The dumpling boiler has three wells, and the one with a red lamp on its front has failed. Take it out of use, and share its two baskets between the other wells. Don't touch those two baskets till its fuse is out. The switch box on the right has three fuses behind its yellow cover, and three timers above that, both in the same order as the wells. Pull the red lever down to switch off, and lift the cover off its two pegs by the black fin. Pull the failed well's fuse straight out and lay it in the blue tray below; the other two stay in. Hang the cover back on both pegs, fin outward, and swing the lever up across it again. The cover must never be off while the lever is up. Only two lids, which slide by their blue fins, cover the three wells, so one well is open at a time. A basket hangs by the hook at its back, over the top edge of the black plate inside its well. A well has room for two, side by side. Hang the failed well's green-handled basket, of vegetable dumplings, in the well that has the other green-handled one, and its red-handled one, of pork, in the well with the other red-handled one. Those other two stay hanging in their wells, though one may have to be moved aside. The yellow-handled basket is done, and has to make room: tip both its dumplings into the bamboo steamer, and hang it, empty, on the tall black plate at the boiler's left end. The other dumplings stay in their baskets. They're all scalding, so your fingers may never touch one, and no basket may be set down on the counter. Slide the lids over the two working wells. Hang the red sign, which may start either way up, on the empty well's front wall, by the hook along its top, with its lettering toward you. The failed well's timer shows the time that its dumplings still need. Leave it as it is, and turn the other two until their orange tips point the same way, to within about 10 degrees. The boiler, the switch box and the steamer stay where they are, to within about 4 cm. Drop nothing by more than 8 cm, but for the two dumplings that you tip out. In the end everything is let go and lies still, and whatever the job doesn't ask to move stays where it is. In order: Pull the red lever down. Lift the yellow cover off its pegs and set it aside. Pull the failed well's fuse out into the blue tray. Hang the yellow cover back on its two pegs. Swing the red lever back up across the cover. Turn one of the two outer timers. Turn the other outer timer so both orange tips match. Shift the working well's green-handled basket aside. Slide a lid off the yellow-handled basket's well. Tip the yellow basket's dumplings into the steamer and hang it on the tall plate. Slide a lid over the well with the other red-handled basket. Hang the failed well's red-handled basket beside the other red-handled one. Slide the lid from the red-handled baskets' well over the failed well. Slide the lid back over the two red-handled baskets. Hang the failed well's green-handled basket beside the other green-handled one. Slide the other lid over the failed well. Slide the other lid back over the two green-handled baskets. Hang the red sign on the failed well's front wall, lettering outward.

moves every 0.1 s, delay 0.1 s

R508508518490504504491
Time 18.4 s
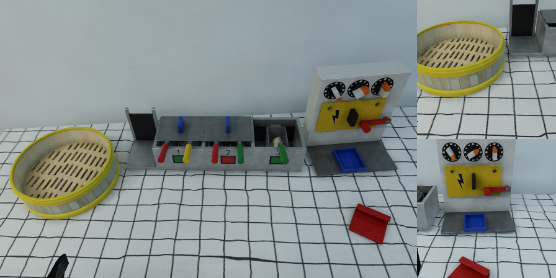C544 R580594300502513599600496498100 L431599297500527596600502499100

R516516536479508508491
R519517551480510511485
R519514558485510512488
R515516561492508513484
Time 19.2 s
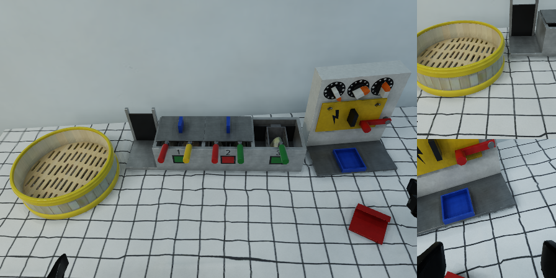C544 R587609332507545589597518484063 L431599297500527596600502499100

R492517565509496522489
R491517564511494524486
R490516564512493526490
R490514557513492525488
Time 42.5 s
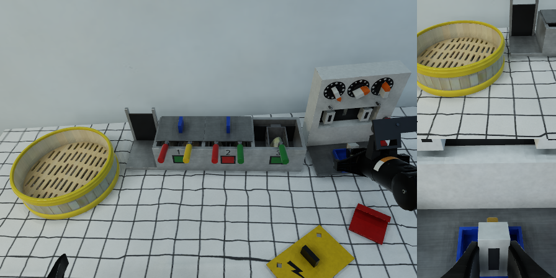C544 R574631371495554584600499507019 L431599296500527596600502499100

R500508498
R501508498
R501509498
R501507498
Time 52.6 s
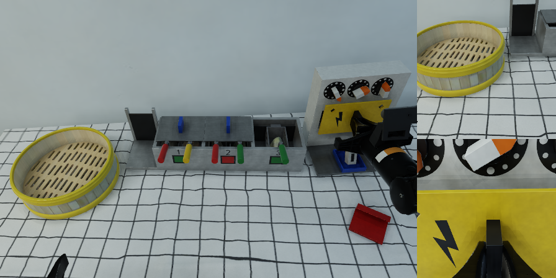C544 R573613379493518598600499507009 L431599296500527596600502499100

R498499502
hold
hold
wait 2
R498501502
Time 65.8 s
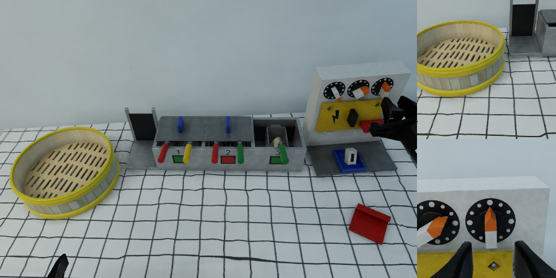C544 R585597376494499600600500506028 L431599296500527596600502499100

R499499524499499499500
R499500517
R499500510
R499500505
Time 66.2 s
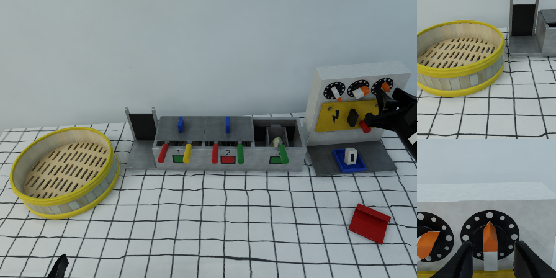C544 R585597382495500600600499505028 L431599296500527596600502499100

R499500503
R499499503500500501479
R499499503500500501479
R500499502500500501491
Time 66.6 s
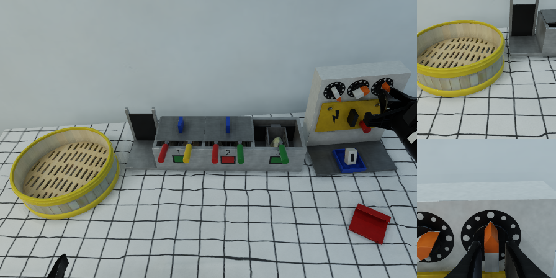C544 R585597382494501600600499506012 L431599296500527596600502499100

hold
hold
hold
R500499501500499520500
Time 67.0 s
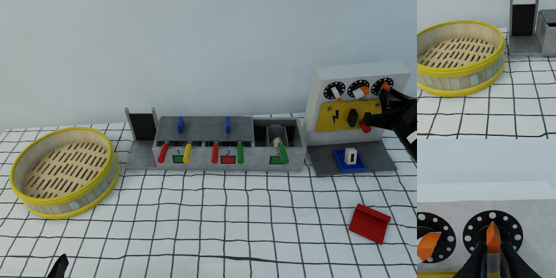C544 R585597382494501600600500506009 L431599296500527596600502499100

R500499501499499539500
R500499501498499554500
R500499501498499559500
R500500501498499554500
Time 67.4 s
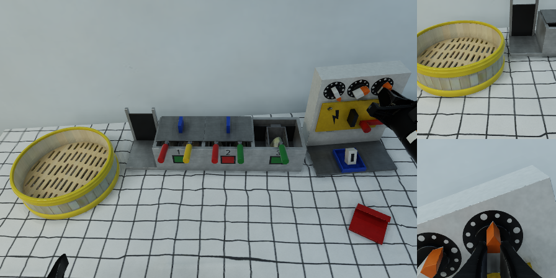C544 R585597382494500600591541506009 L431599296500527596600502499100

R500500501498499549500
R500500501498499536500
R500500501499500526500
R500500501500500514500
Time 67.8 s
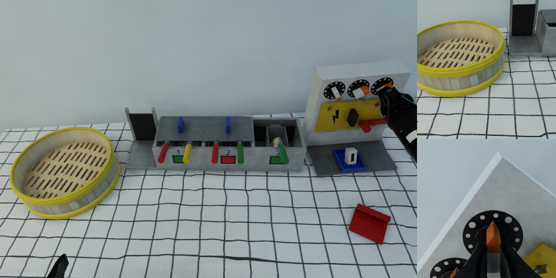C544 R585597382493500600558581504009 L431599296500527596600502499100

R501500500500500506500
hold
hold
hold
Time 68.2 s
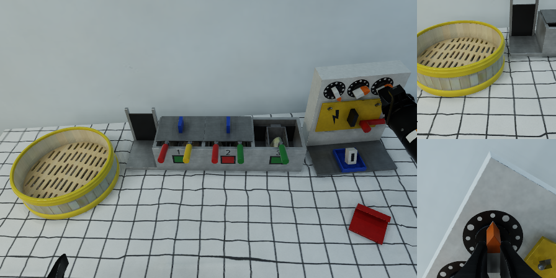C544 R585597382493500600551586503009 L431599296500527596600502499100

R500500500500500500528
R500500500500500500528
R500501500500500500517
hold
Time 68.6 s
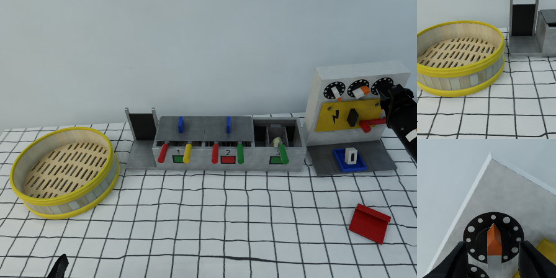C544 R585596383493500600551586504035 L431599296500527596600502499100

hold
hold
hold
R500499491
R501498483
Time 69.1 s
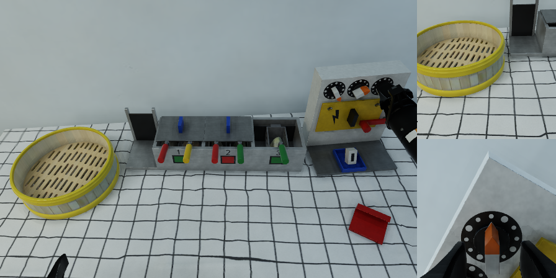C544 R585597383493500600551586503036 L431599296500527596600502499100

R496497478501500506500
R492493478502500513500
R479493485501500530500
R467495491500500544500
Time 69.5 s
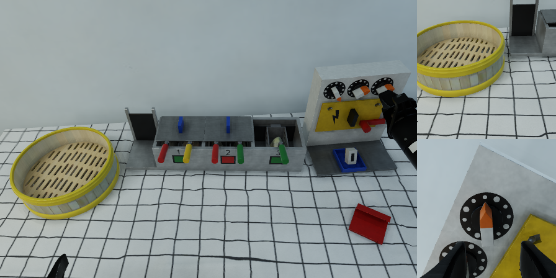C544 R583598377493501600542591502036 L431599296500527596600502499100

R459497494499499553500
R459498495499500555500
R464498496499500551500
R469498496499501546500
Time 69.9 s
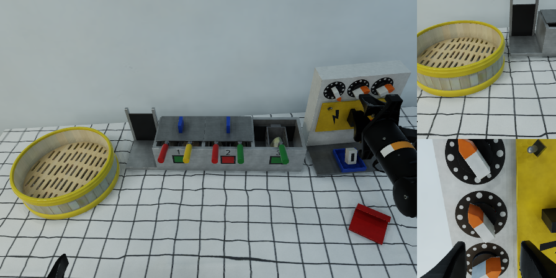C544 R569599375492501600488599498036 L431599296500527596600502499100

R477498497500501534500
R485498498500501525500
R493497499501501514500
R498497500501501507500
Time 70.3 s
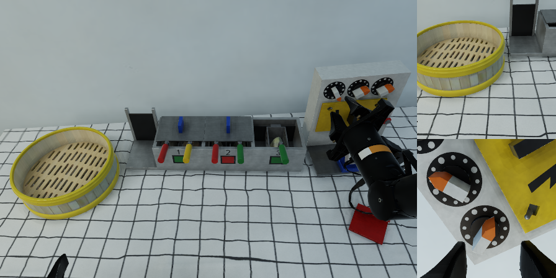C544 R561599374493500600452588496036 L431599296500527596600502499100

R500497501
R501497501
R501497501
R501498501
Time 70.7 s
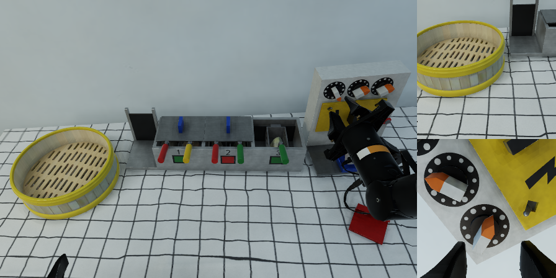C544 R561599374494500600449586497036 L431599296500527596600502499100

R501498501
hold
hold
hold
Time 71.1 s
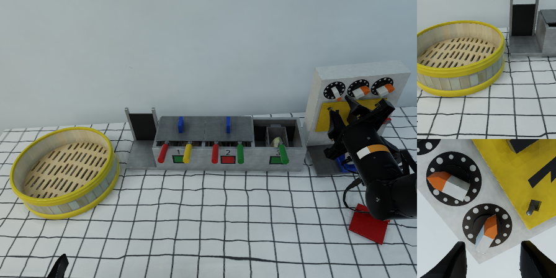C544 R561598374494499600449586497036 L431599296500527596600502499100

hold
R499499507
R498497515
R498497520
R499499521
R501502514497501499500
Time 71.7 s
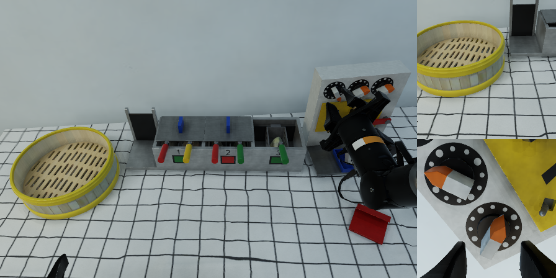C544 R560596379494497600448585499036 L431599296500527596600502499100

R502504507497501499500
R503505502497501498500
R503504501
R502504500498500499470
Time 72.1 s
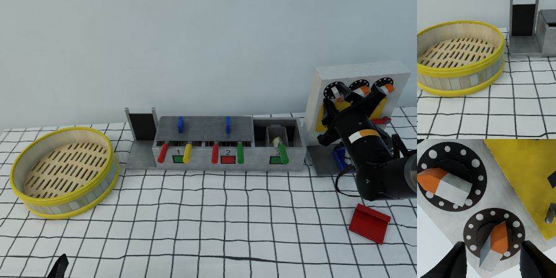C544 R560596381494498600447585498036 L431599296500527596600502499100

R502503500498500499470
R502502500499500499484
R502503500
R502503500
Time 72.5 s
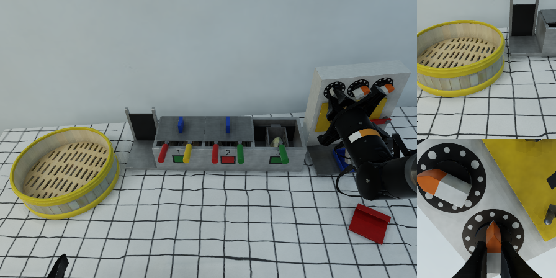C544 R560596381494499600448585498009 L431599296500527596600502499100

R502502500
R502502500500501479500
R502502500501501458500
R502502500502501443500
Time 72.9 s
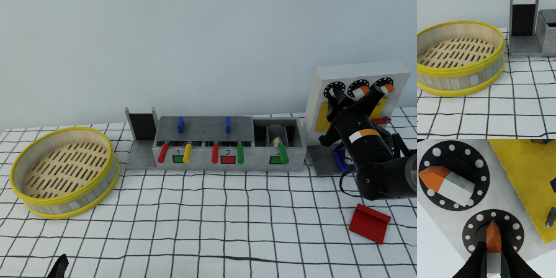C544 R560596381494499600459591498009 L431599296500527596600502499100

R502502500502502439500
R502501500502502444500
R502500500502502449500
R502500500502501462500
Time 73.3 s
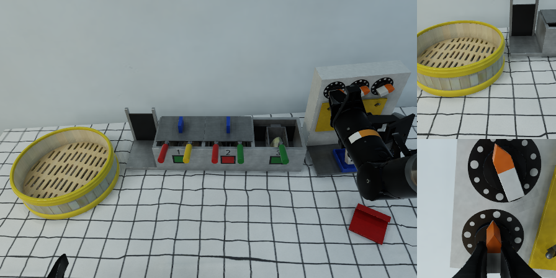C544 R559597381493500600523597501009 L431599296500527596600502499100

R501499500502501473500
R502499500501501485500
R502499500501501493500
R502499499
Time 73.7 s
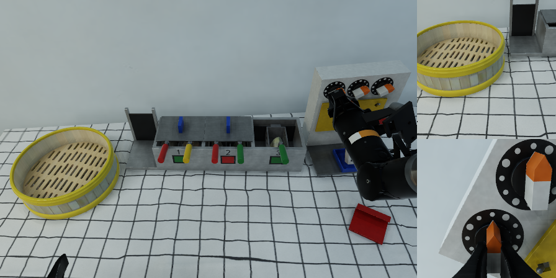C544 R559597382493501600550586503009 L431599296500527596600502499100

R502499499
R502499500
R501499500
R502499499
R501498499
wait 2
R501499500501500501528
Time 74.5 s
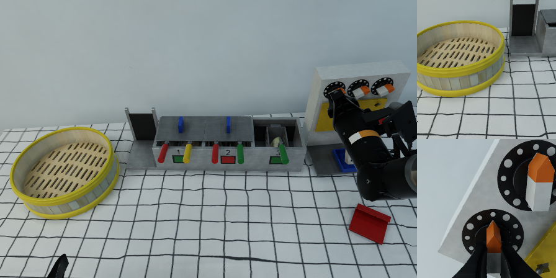C544 R559597381493501600552586503009 L431599296500527596600502499100

R501499500501500501528
R499499500500500500517
R497500499
R496500499
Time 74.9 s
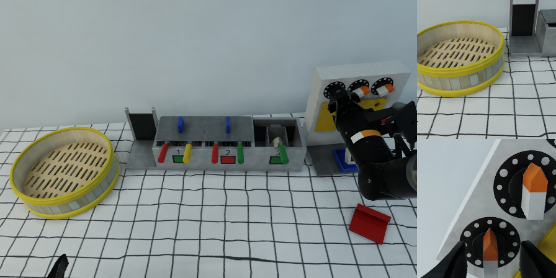C544 R561597382495500600551586502036 L431599296500527596600502499100

R496500500
R496500500
R498499490
R500498481
R498498468499500496500
R495497461499500492500
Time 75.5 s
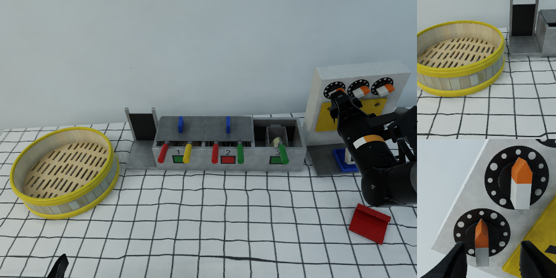C544 R561599378495503600552585500036 L431599296500527596600502499100

R486503451496500481500
R479508444493500473500
R471514445490499464500
R467518450489497459500
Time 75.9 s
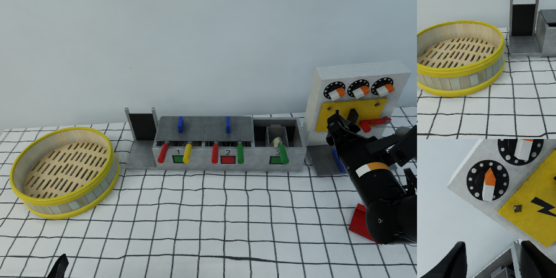C544 R555601361494510599570572497036 L431599296500527596600502499100

R463523459487495456500
R460525466486494455500
R461524483487496460500
R461521499488498466500
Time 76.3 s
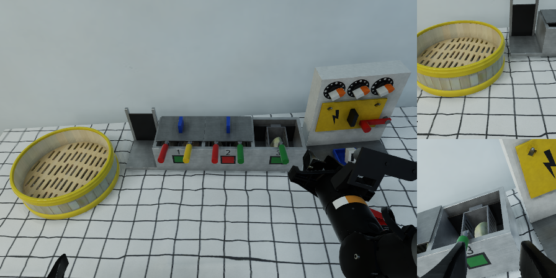C544 R542608347497525597595530496036 L431599296500527596600502499100

R469517506491499476496
R477514506492499482500
R488509503495500490500
R494506502497500495500
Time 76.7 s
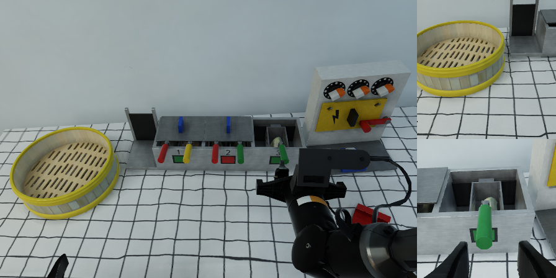C544 R533612348504534594600502496033 L431599296500527596600502499100

R497503501
R497502501
R496502501
R496502501
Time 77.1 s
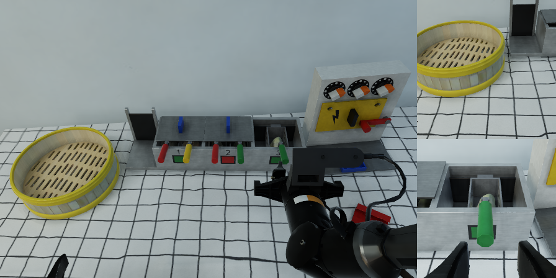C544 R532613348505535593600498495033 L431599296500527596600502499100

R497501500
hold
hold
hold
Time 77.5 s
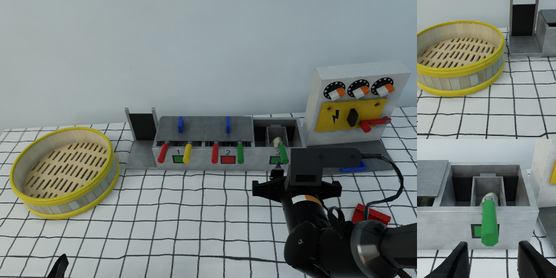C544 R532614348505536593600499495033 L431599296500527596600502499100

hold
R500503508
R500505516501500501500
R500507521
R502506524
R502506524
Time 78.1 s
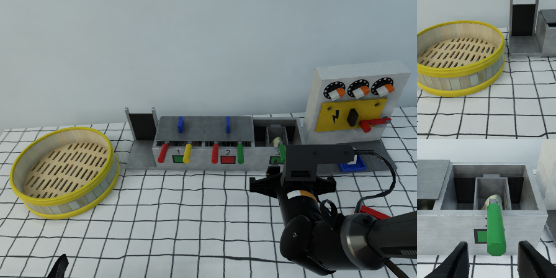C544 R531616352504536593600499496033 L431599296500527596600502499100

R502506525502499501500
R502503517
R502501509
R501499504
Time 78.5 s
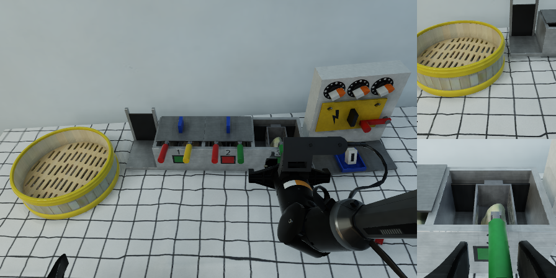C544 R531618358503535594600499497033 L431599296500527596600502499100

R502498502
R502498502
R502498502
R502498502
R501499501
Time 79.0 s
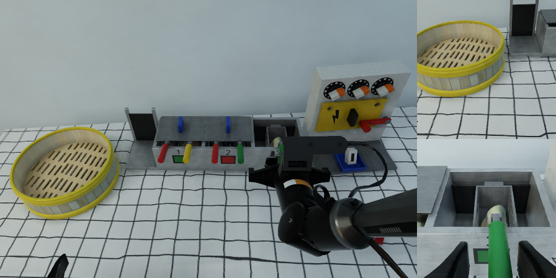C544 R531618359503534594600500497033 L431599296500527596600502499100

hold
hold
hold
R500499500500500500467
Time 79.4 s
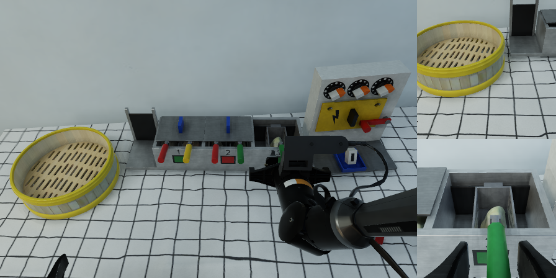C544 R531618359503534594600500497033 L431599296500527596600502499100

R500499500500500500467
R501500500500500500483
R500500500500500500488
R500500500500500500488
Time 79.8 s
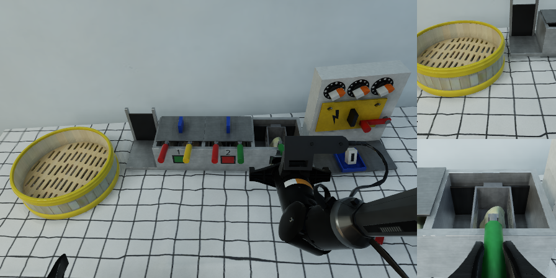C544 R531618359503534594600500497013 L431599296500527596600502499100

R500499500500500500488
R501492500498500500490
R502485500497500500490
R507484500497501500490
R511485499
R516489499
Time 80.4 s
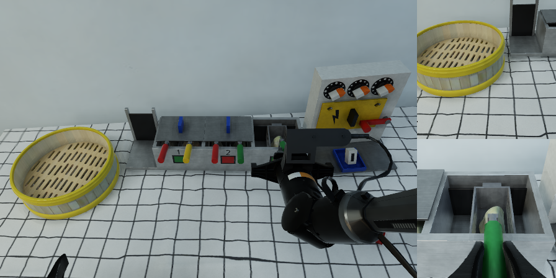C544 R532615359503538593600500497013 L431599296500527596600502499100

R520494498
R515497498
R507497499
R502496499
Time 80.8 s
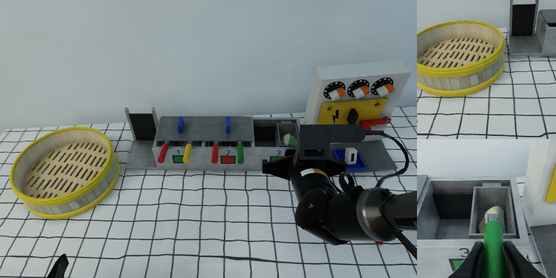C544 R537614359504538592600500496013 L431599296500527596600502499100

R502496499
R502496499
R502496499
R501497499
